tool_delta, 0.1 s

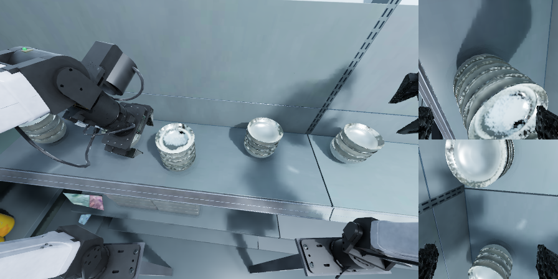R 445 249 286, 5 94 34, -15 34 -93, 80. L -169 342 287, 13 92 36, 26 -38 89, 79. Camera 527, 1 77 64, 100 -2 0

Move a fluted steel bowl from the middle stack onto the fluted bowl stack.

R500500500500500500501 L469489481503500506501
